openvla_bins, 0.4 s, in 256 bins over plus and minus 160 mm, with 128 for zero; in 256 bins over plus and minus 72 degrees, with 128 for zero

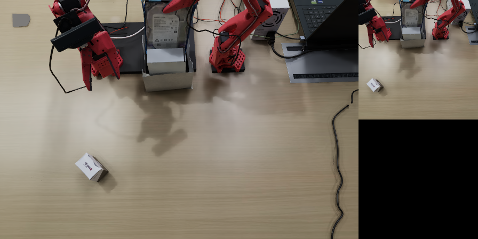R -153 -93 499, 36 78 51, 84 -51 18, 58. L -26 -247 479, -72 29 63, 4 93 -38, 21. Camera 605, -1 -35 -94

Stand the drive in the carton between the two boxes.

128 128 128 128 128 128 129 118 145 170 129 138 124 0
